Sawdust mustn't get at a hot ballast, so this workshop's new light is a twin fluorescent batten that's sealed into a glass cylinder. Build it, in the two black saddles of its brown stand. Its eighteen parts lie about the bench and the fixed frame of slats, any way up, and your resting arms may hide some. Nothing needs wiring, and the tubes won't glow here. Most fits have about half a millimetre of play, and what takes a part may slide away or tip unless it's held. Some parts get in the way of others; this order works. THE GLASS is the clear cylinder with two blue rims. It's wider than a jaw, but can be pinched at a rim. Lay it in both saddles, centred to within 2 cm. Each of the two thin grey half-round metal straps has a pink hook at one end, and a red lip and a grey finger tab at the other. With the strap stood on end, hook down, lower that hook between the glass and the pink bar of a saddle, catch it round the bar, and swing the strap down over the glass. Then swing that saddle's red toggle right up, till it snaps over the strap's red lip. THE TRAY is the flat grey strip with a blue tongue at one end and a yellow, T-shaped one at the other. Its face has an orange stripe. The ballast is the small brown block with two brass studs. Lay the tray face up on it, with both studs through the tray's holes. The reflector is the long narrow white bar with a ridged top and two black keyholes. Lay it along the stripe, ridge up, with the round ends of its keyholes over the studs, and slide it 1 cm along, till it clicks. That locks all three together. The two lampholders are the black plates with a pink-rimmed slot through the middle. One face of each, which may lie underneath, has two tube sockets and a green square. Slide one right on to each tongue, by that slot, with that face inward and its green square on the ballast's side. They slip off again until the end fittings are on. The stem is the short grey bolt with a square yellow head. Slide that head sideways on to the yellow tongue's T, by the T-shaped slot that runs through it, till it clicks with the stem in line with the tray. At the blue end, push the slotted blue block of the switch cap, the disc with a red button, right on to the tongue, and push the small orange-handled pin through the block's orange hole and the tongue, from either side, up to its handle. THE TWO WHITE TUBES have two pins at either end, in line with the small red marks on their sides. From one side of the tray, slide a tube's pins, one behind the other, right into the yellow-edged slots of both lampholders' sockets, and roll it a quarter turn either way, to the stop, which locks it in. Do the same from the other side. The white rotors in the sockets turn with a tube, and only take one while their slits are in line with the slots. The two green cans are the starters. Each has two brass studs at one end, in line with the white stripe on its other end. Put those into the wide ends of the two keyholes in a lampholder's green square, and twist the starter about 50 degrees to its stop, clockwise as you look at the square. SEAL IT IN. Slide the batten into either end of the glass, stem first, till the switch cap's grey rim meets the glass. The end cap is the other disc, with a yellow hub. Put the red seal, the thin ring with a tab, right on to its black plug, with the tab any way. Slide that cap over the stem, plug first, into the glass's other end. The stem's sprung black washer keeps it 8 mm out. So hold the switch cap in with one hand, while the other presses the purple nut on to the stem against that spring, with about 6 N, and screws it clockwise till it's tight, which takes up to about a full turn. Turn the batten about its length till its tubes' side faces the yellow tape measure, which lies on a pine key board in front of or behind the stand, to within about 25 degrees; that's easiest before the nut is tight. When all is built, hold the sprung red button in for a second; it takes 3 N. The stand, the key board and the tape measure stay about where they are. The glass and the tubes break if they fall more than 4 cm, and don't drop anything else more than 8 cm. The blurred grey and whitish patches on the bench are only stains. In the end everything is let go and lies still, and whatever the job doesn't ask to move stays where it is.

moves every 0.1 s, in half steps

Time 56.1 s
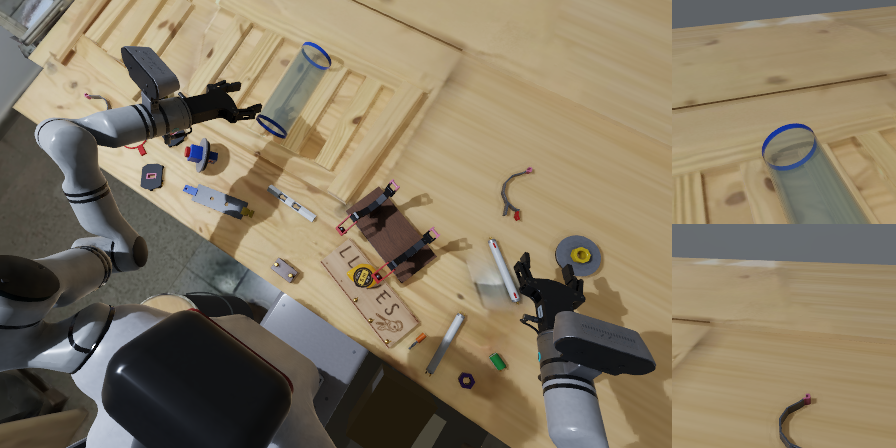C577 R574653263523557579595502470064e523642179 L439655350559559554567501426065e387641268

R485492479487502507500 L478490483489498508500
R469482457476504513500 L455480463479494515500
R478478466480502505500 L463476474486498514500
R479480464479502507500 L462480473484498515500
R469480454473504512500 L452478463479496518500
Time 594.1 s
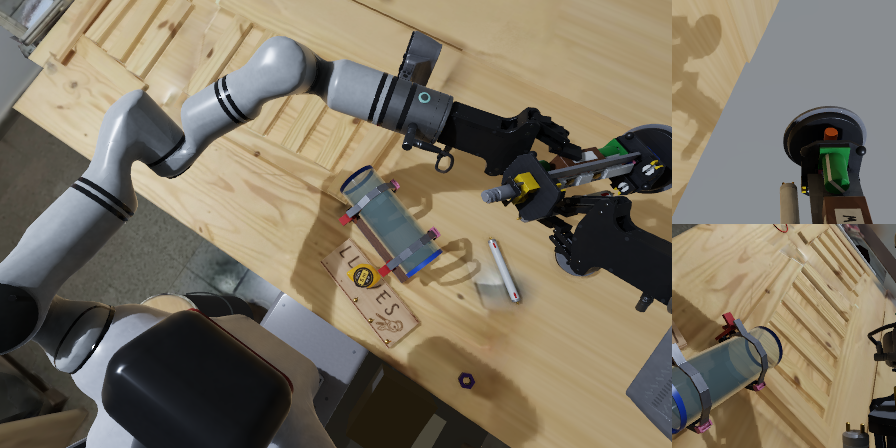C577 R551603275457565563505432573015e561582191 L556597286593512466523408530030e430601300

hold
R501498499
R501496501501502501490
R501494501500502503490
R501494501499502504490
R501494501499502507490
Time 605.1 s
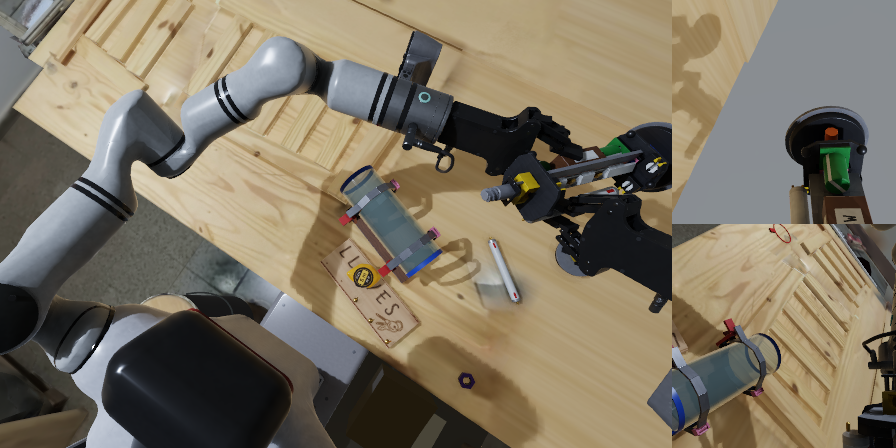C577 R551600274455564562502431573015e561580193 L556597286593512466523408531030e430601300

hold
hold
hold
hold
R500500500500502500490
R500500500
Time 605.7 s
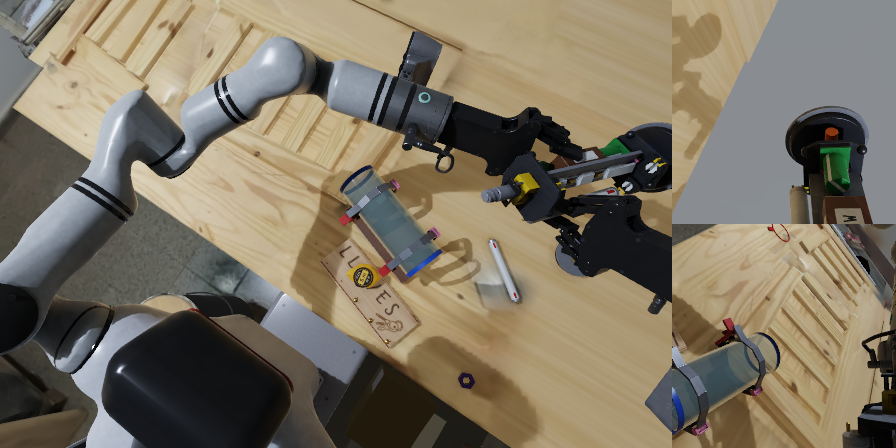C577 R551600274455564562503431573015e561580193 L556597286593512466523408531030e430601300

R500500500499502499490
hold
L501492504
L501492504
R500504497 L501494501
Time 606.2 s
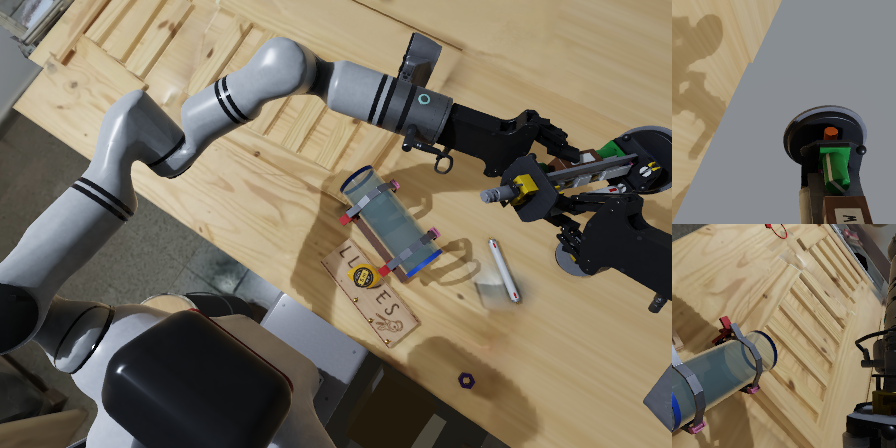C577 R551600274456564563503431572015e561580192 L555598286593513466524408530030e430601300

R500504497 L501494501
L501494501
L501494501
L501494501
L500494503
L500494503
L500494503
L501494501
L501494501
L501496501
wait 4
R500498500
R501496501
hold
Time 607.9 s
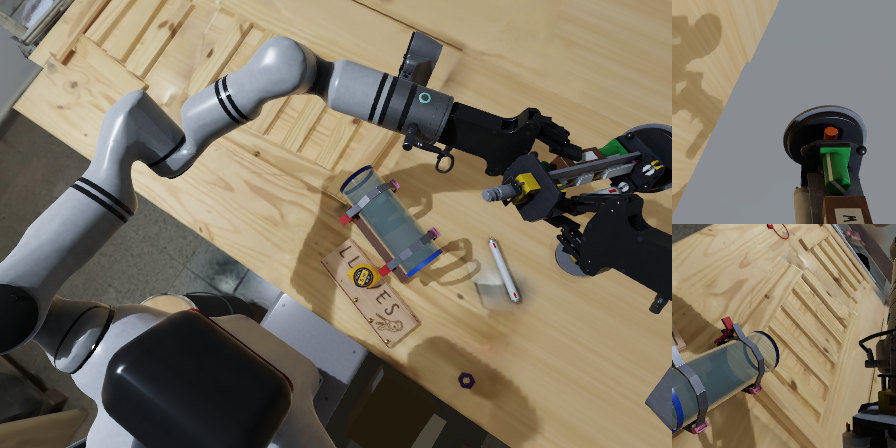C577 R551600274456564563503432573015e561580193 L556597286593512466523408530030e430601300

R501496501
R501496501
R501496501
R501496501
R501496501
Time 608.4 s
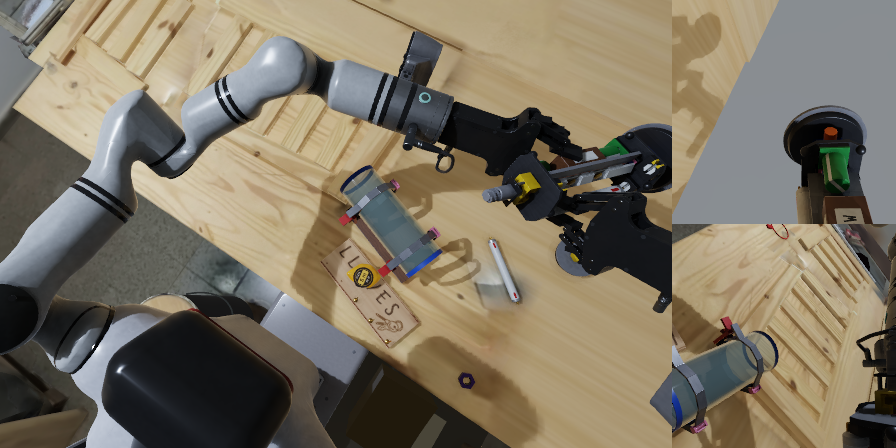C577 R552599275456564562503432573015e561579193 L556597286593512466523408531030e430601300

R500494503
R501496501
R501496501
R501496501
R501496501
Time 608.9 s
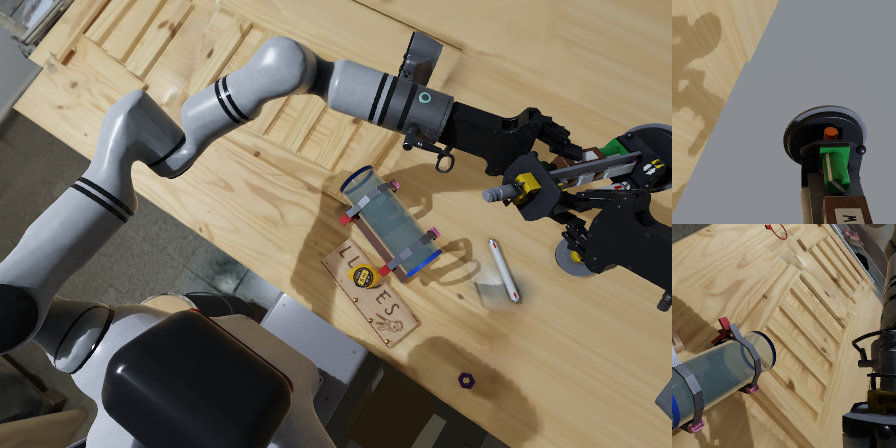C577 R552598275456564563503432573015e560578194 L556597286593512466523408531030e430601300

R501496501
R501496501
R501496501
hold
hold
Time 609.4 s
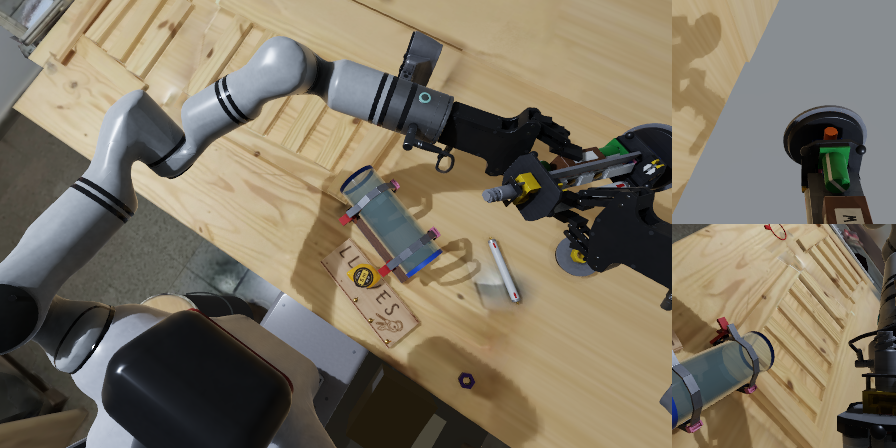C577 R552597275456564563503432573015e560577194 L556597286593512466523408531030e430601300

hold
hold
R500498500
R501498501
R501498501
R499496501
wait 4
R499498501511506503490
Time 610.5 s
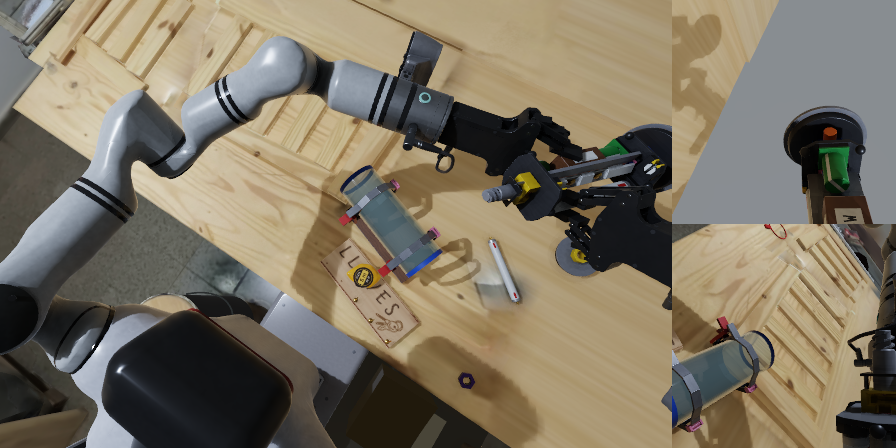C577 R552597275457564564504431572015e560577194 L556597286593512466523408531030e430601300

R500496503521510507490
R501502499514506506490
hold
hold
hold
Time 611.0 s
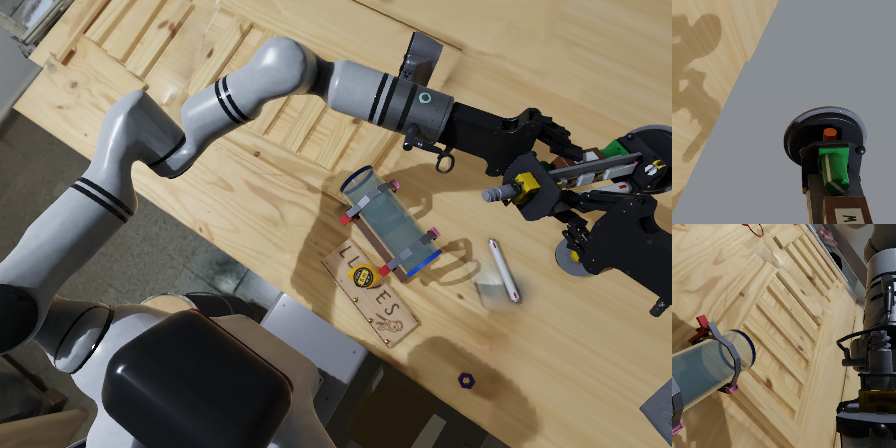C577 R552597275457558570508426567015e561583188 L556597286593512466523408531030e430601300

hold
R500498503501500501514
R500498503500500500506
hold
hold
R499502499489496497500
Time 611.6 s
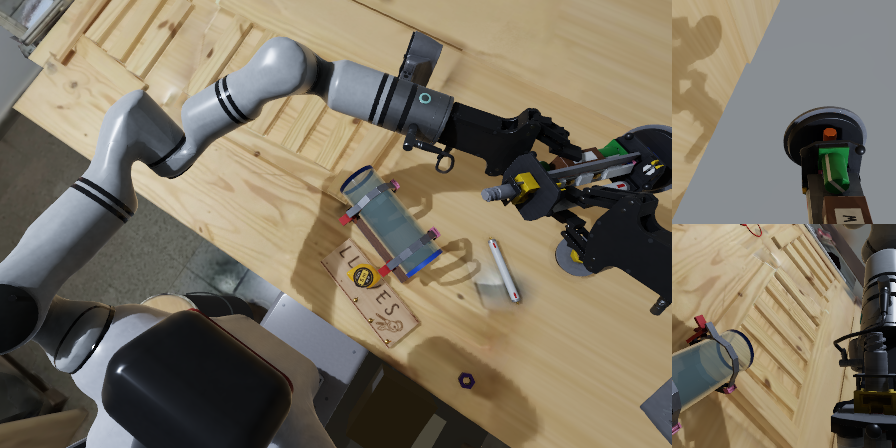C577 R552597276457558570508426566021e561583188 L556597286593513466523407530030e430601300

R500502497479490493500
R500498500476490490500
R497496500475490491500
R497496500486494494479
R497496500496498499479 L499496499
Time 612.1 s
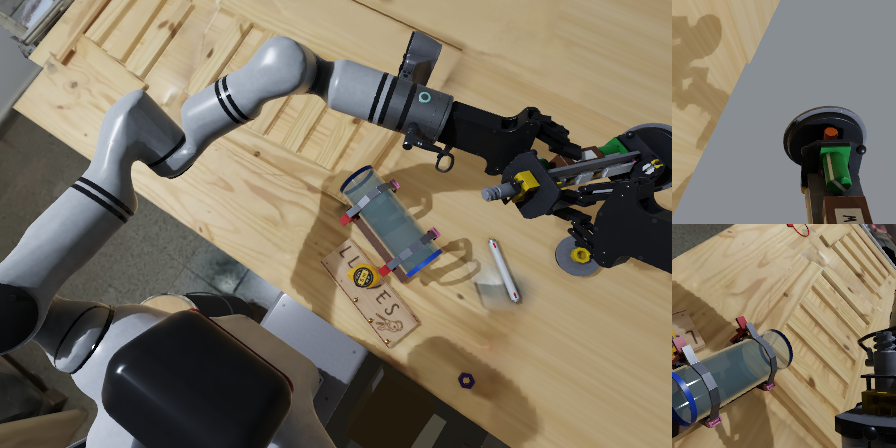C577 R552597275457572555499439579014e557569202 L556597287593512466523408531030e430601300

R500500500500500500487
R499502499500500500487
R500502500500500500487
hold
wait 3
R500500500508504503490
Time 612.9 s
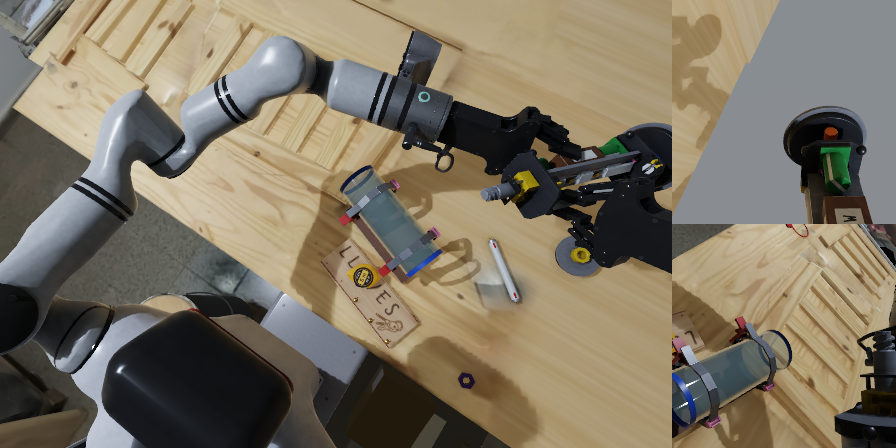C577 R552597275457571556500438578014e558570200 L556597287593512466523408531030e430601300

R500500500520508506490
R501502499525508509490
R501502499527510510490
R501504499514506506490
R501504499
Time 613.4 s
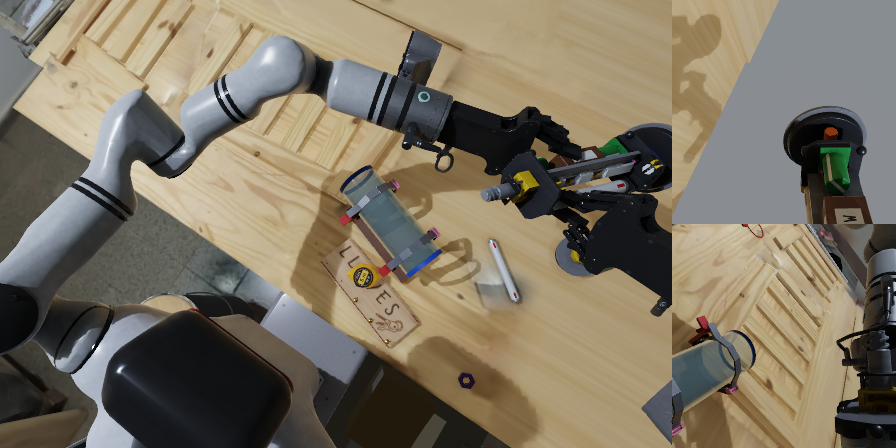C577 R552597275457558569508426567014e561583188 L555597287593512466523408530030e430601300

hold
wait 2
R500500503500500500514
R501500501499500499507
hold
hold
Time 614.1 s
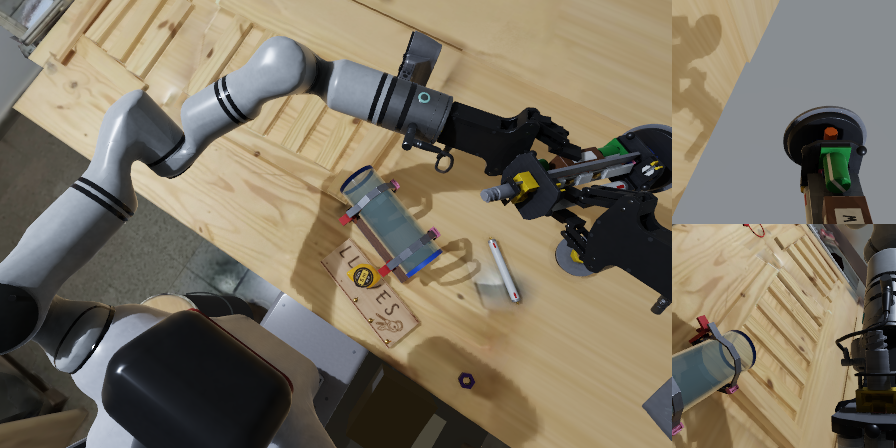C577 R552597276457558569508426567021e561581190 L556597286593512466523408530030e430601300

R500500497489496497500
R500502497479492493500
R497496500476490490500
R497494500475490491500
R494492500487494496479
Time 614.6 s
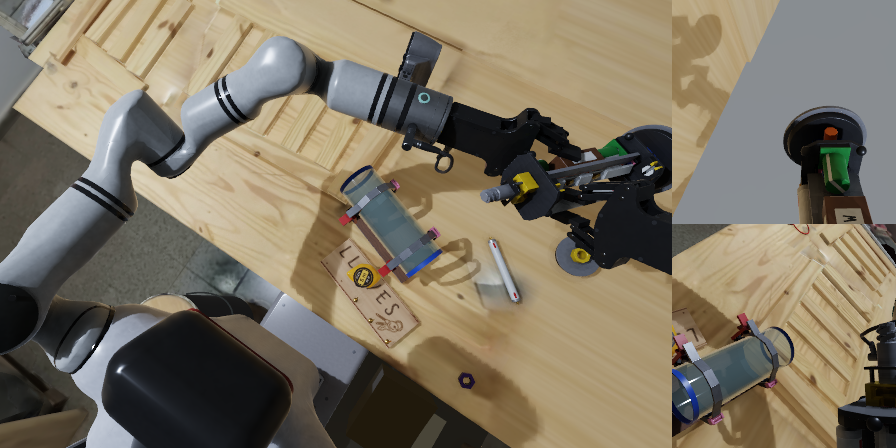C577 R553598275457572554499440580017e557569201 L556597287593512466523408531030e430601300

R493492501497498500479
R499496501501498501488
R497496500500498500488
R497498500500500500488
R499498501
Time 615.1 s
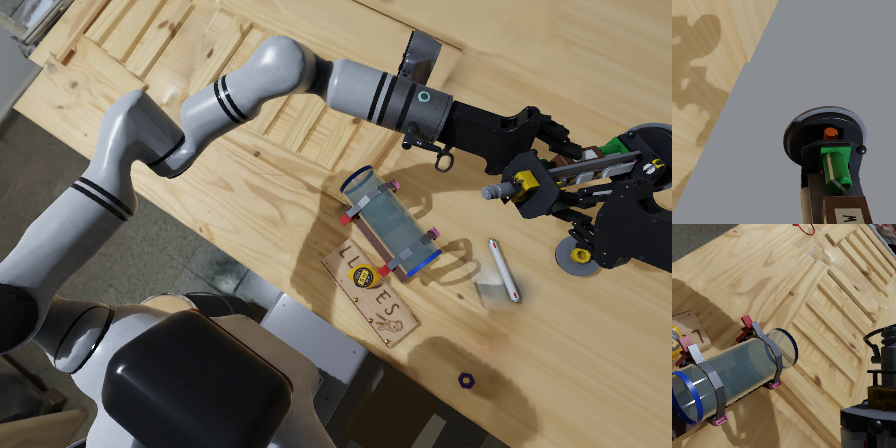C577 R553598275457573553498441581013e556567203 L556597287593512466523408531030e430601300

R499496501
R497496503
R497496503
R499496501
R499496501
R497496503
R497496503
R499496501
R499496501
R496496501
R496498501
R499498501
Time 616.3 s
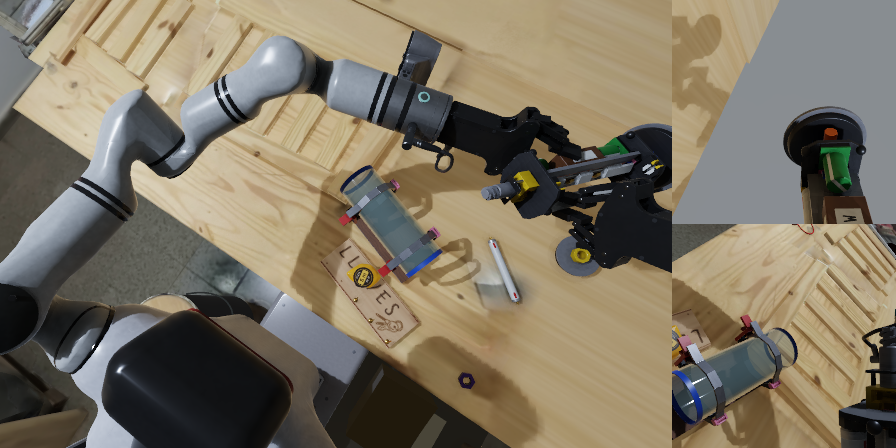C577 R553598275457573553499441581013e556567203 L555597287593512466523408530030e430601300

R499496501
R496496501
R496498501
R497498500
R499496501
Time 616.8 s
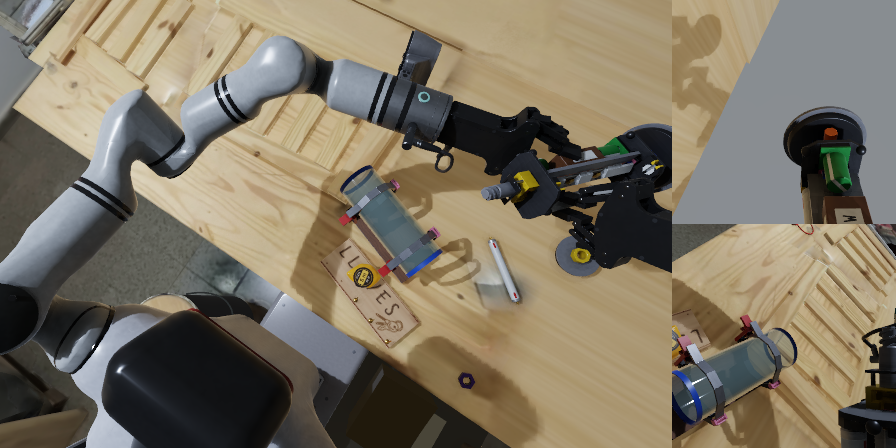C577 R553597275457573553499441580013e556567203 L556597287593512466523408530030e430601300

R497496503
R496498501
R497498500
R497496500
R497496500
R497498500
R496498501
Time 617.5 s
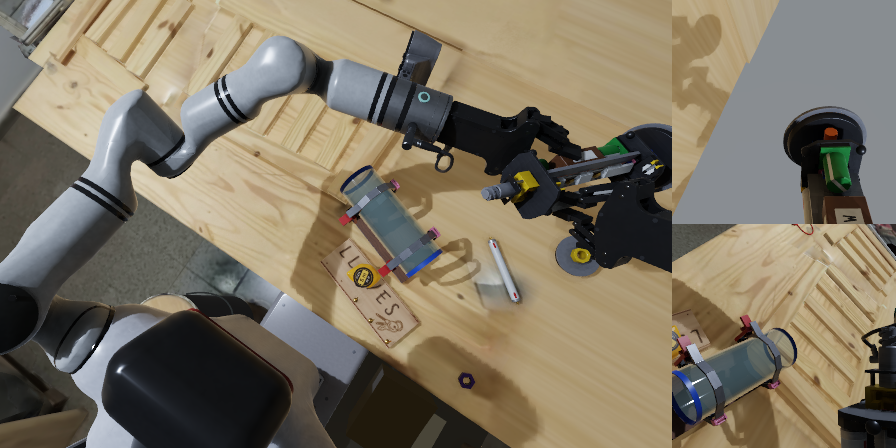C577 R553597275457573553499441580013e556567203 L556597287593512466523408530030e430601300

R497496503513502504490
R497496503524506507490
R497498500527508510490
R497500500527508510490
R497502500514504506490
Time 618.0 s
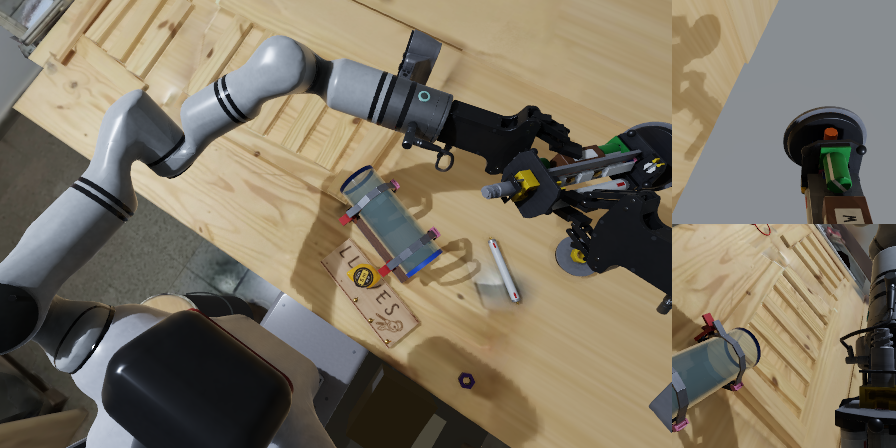C577 R553597275457560568507427568013e561581190 L556597287593512466523408531030e430601300

hold
R496498501
R496498501
R496498501
R496498501
R496498501
R496498501
R496498501501500501514
R496498501501500501509
R496498501501498501505
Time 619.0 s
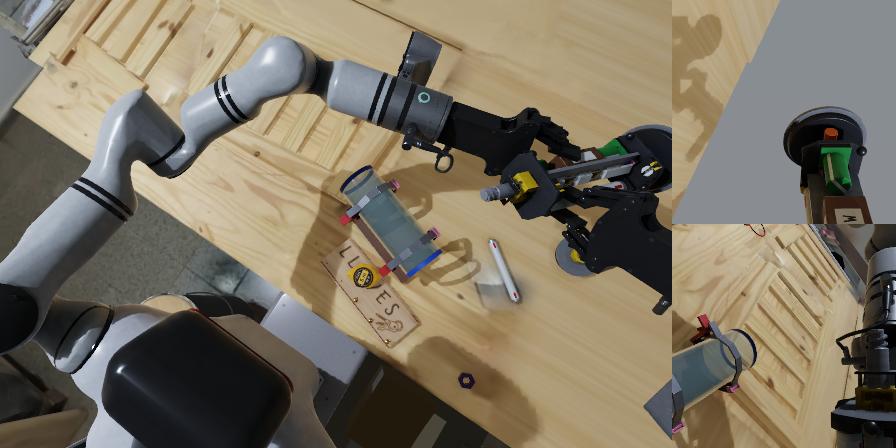C577 R553597275457559569507426567021e561581189 L555597286593512466523408530030e430601300

hold
R499500499489496497500
R499502499477492494500
R497494500476490490500
R497494500476490490500
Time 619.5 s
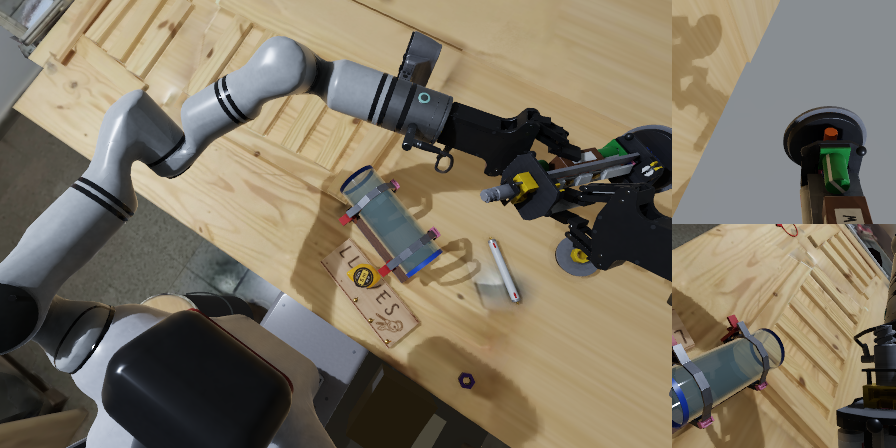C577 R553598275457570557500437578020e559572198 L555597286593512466523408530030e430601300

R496494499486494494479
R494492500497498500479
R497496500501500501487
R497498500500500500487
R497498500500498500487
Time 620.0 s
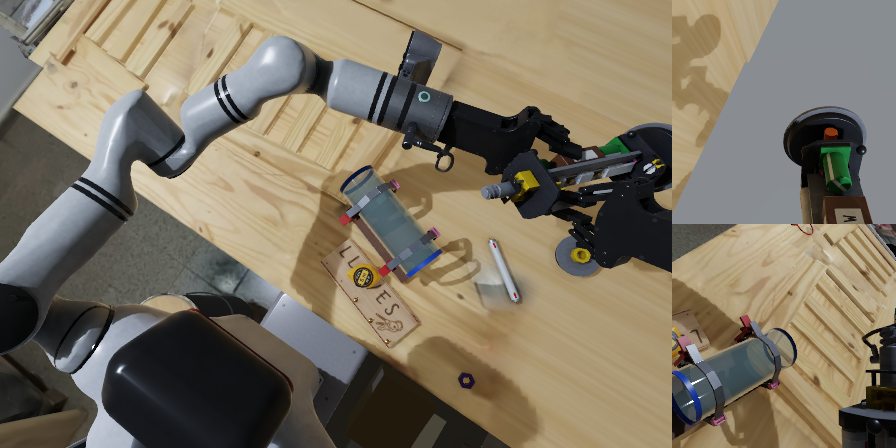C577 R553597275457573553499441580014e556567202 L556597287593512466523408531030e430601300

hold
hold
hold
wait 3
R499498501511504503490
R499498501521508507490
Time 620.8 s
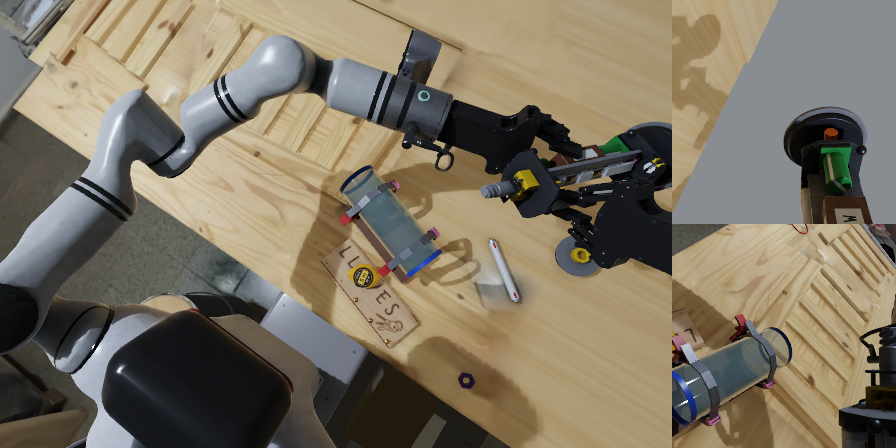C577 R553597275457572555499439579014e558569200 L556597287593512466523408531030e430601300

R500498500527508510490
R500498503527510510490 L501504499
R500500500500500500490 L501504499
R500500500500500500490
R499490504508502500490
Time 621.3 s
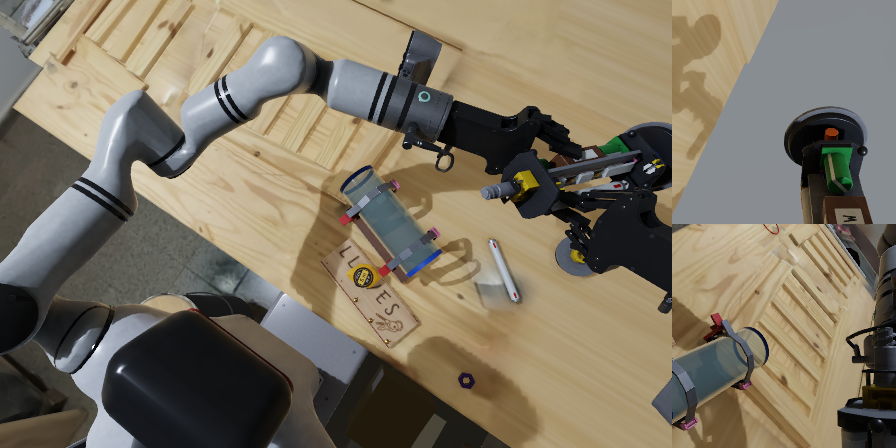C577 R553597275458562566505429571013e561579191 L556597287593512466523408531030e430601300

hold
hold
R499496501
R497494503508502503490
R496492504517506506490
R496494504511504506490
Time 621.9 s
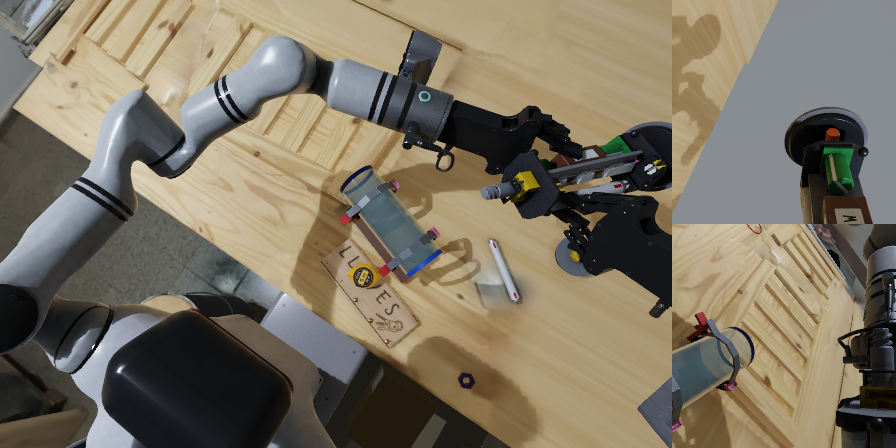C577 R553597275458557571509425565013e562584187 L556597287593512466523408531030e430601300

R497496503
R497494503
R497494503
R497496503
R497496503
R497496503
R497496503
R497494503503500500514
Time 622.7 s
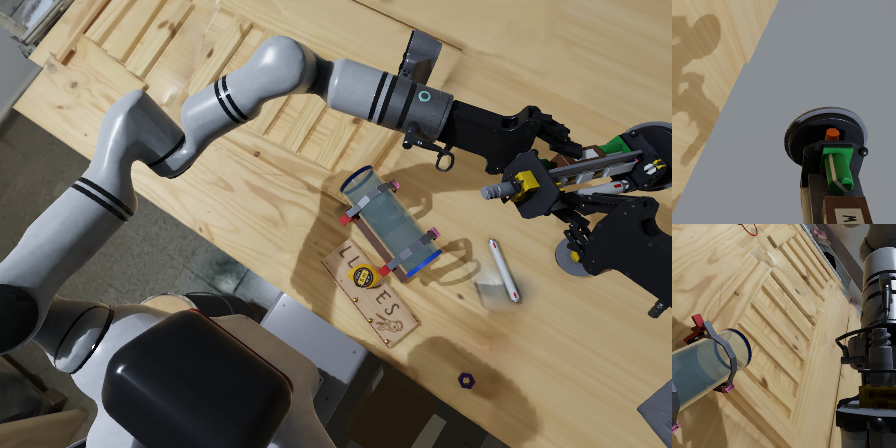C577 R553597275458556571509425565013e562584186 L556597287593512467523408531030e430601300

R497494503503500500509
R496496501501500501506
R496498501 L500496497
R496500501490494498500 L499496499
R494500500480490494500 L499496499
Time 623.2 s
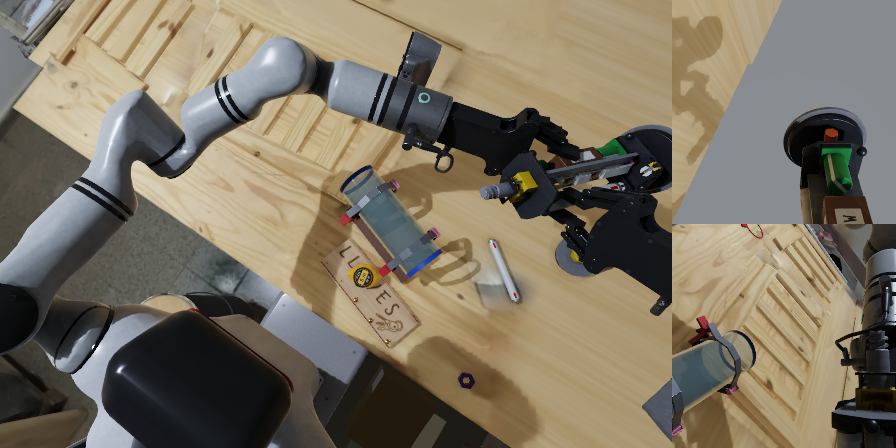C577 R552597275457560568507427568021e561581189 L556598287593513466524408530030e430601300

R497496500476490490500 L501494499
R500494500475492491500 L500494500
R500494500486496494479 L500494500
R499494501497500497479 L501494501
R501498501500500500486
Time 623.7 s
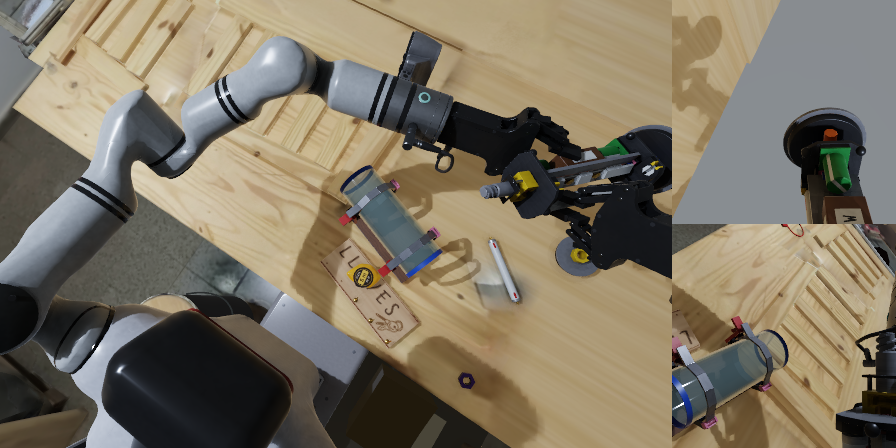C577 R552597275457570557500437578014e558571199 L556597287593512466523408530030e430601300

R501498501500500500486
R500498500500500500486
hold
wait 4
R501498501508504503490
R500498503518508507490
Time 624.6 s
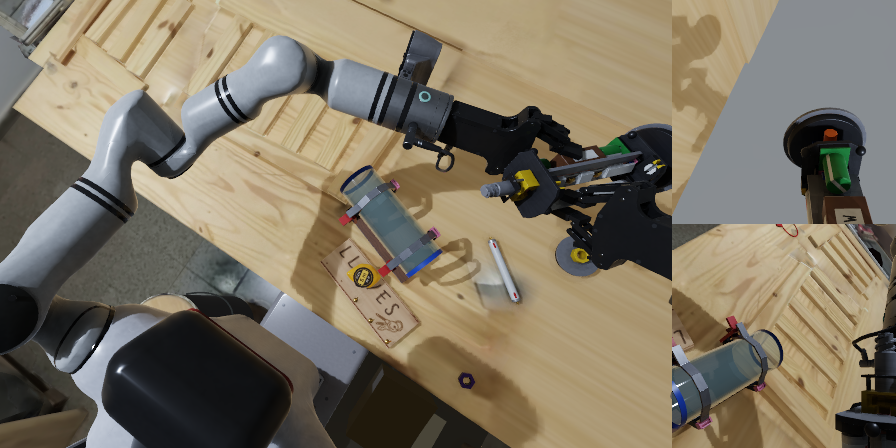C577 R552597275457567560502434575014e559573196 L556597287593512466523408531030e430601300

R501500501523508509490
R501502501521508507490
R500502500511506506490
hold
hold
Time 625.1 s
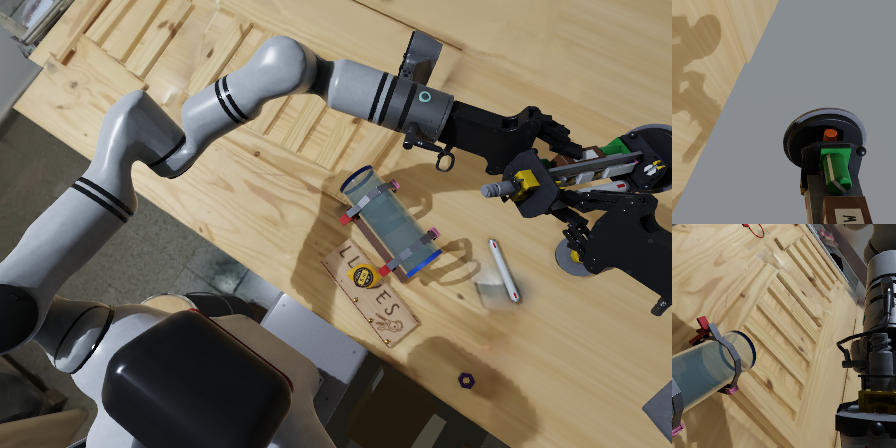C577 R552597275457558569508426567014e561582188 L556597287593512466523408531030e430601299

hold
hold
R500500503500500500514
R500498503500500500507
hold
hold
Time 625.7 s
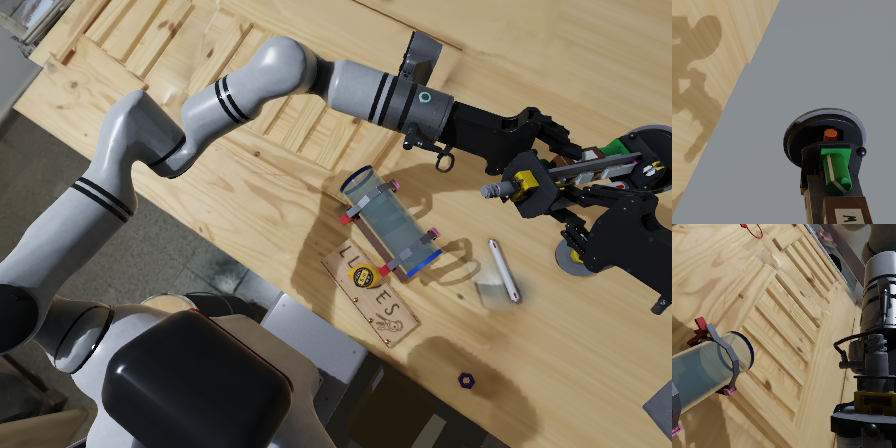C577 R552596276457558569508426567021e561581189 L556597287593512466523408531030e430601299

R501502499490496496500
R501504499479492493500
R501500499473490490500
R501498499473490490500 L499496501
R501496499486496494479 L499494501
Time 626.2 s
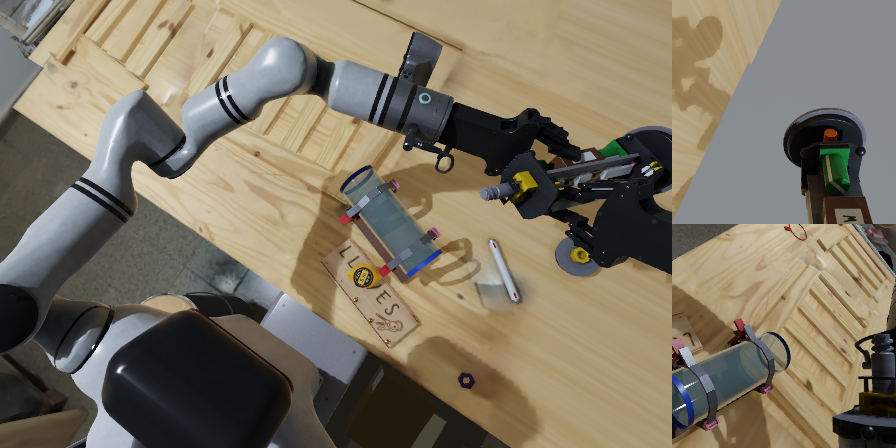C577 R552597275456571555499439579018e557569201 L556597287593512466523408530030e430601299

R500498500496500499479 L500494500
R503500497499500499486
R501500499499502499486
R501500499499502499486
hold
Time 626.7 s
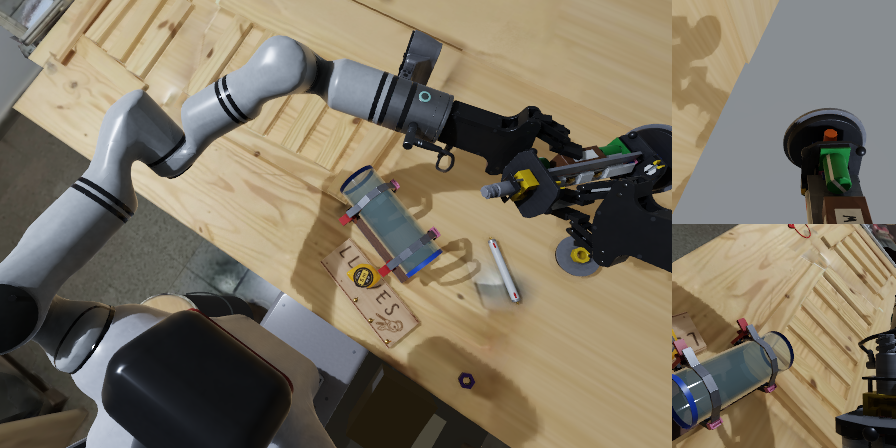C577 R552597275456572554499440580015e557569201 L556597287593512466523408531030e430601300

hold
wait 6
R504500499516506504490
R504500499528510509490
R506502494534512512490 L499504496
R507504496534514512490 L499506499
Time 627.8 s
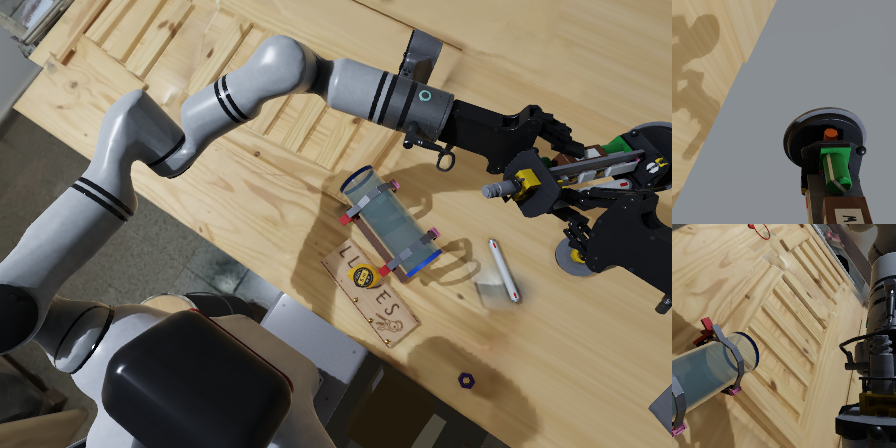C577 R552596275457557570507425566015e561582188 L556596287594511466522408531030e430601300

R506506497532514513490 L499506499
R507506499532514513490 L500506500
R506504500532514513490 L499506501
R506504500532516513490 L499506501
R506502500534516512490 L499506501
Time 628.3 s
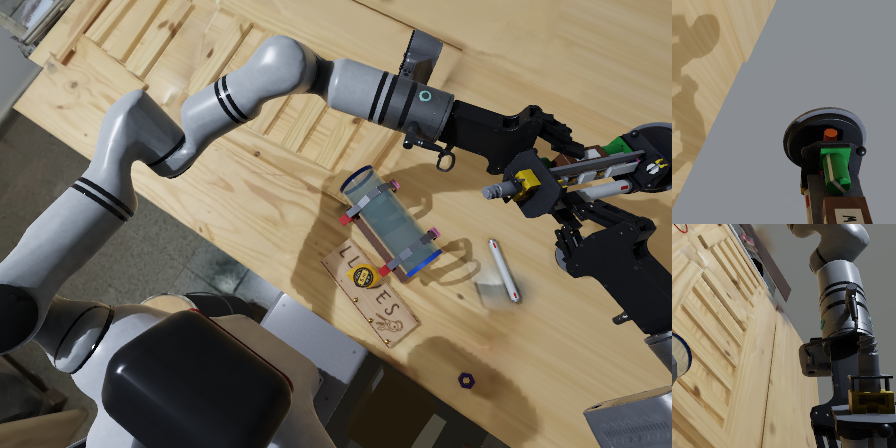C577 R552596275462528588522410538014e557605173 L556596287593511466522408531030e430601300

R506502500534514512490 L499506501
R506502503520508509490 L499506501
R504504501504504504490 L499506501
R506500500 L500504500
R506500500 L500504500
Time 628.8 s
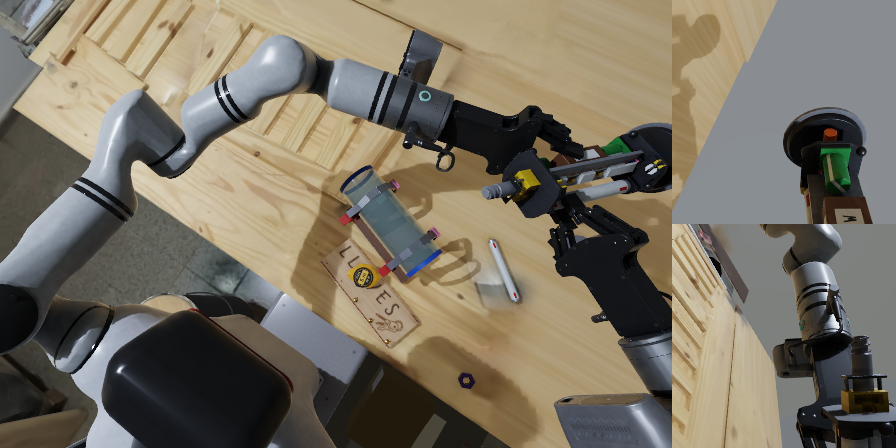C577 R552596275465516592527408527014e551616170 L556596287593512466523408531030e430601300

R506500500
R506500500
R506500500
R504500501
R504500501
R504500501
R504500501
R504500501510504504490
R503498500520508506490
R503500500523510509490
R503500500524510510490
R503500500524510510490
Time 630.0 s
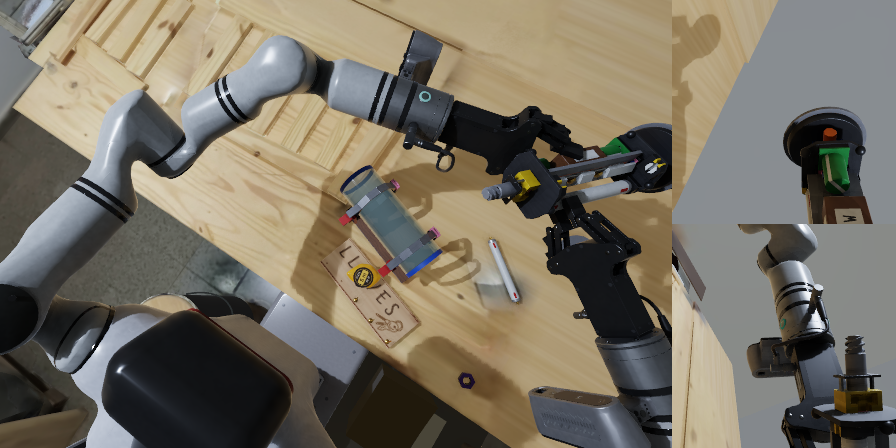C577 R552596275471499596533406509014e542627170 L556597287593512466523408531030e430601300

R503498500524510510490
R503498500524510510490
R501498499524508510490
R503496500524508510490
R503496500524510510490
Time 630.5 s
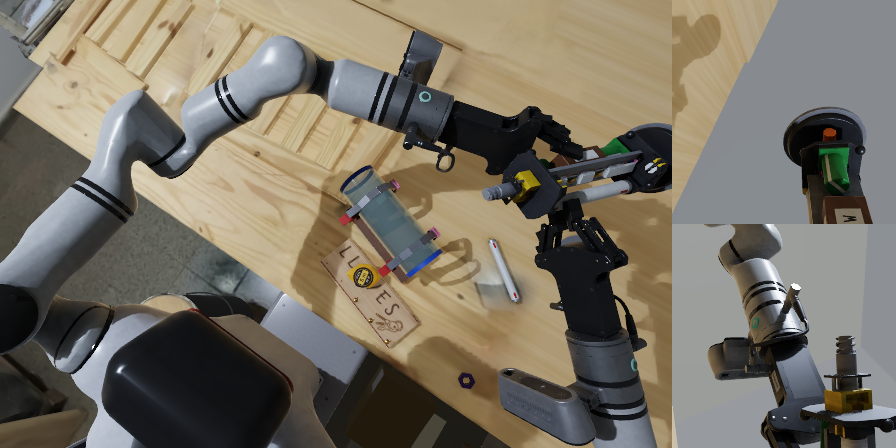C577 R552596275478479595538408489014e531638173 L556597287593512466523408531030e430601300

R501496499525510512490
R501496499525508512490
R501496499525508512490
R501494499524508510490
R501494499524508510490
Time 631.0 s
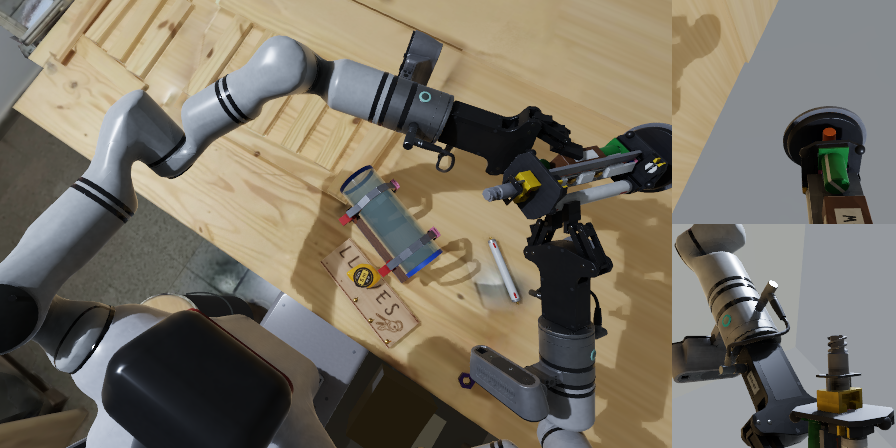C577 R553596275489457589542416465014e516645181 L556597287593512466523408531030e430601299

R501494499525508512490
R501492499527508510490e467508512
R501492499527508510490e474504505
R501494496524506510490
R501494496525506512490
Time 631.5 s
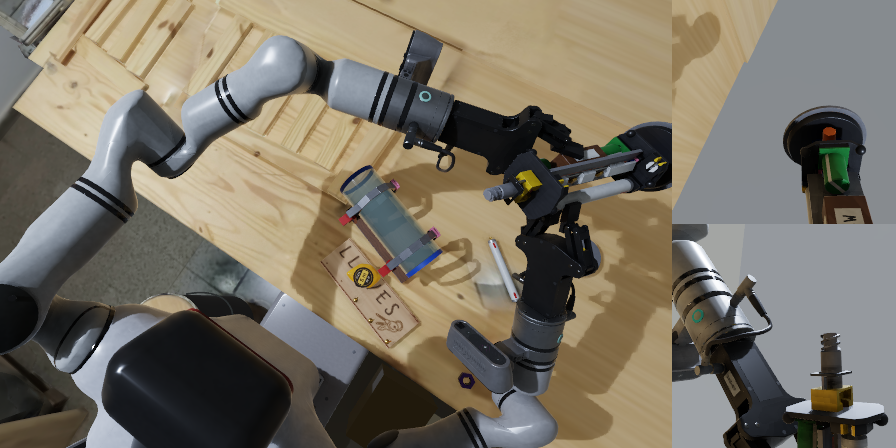C577 R553596275499438579544429445014e508647186 L556596287593512466523408531030e430601299

R499492496515504507490
R500500500500500500490
R500500500500500500490
hold
hold
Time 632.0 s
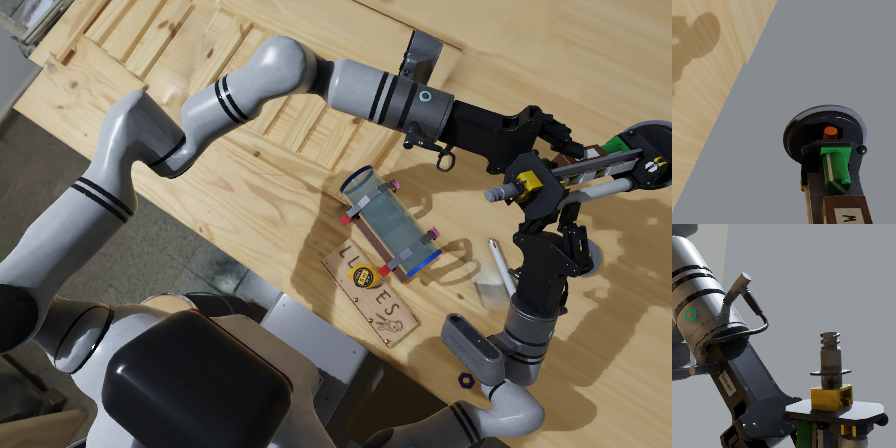C577 R553596275501436577544431442014e507647186 L556597287594512467523407531030e430601299

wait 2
R497500497
R496502496
R494500497501500501514
R496498499501500501507e504500487
R496498499e506500492
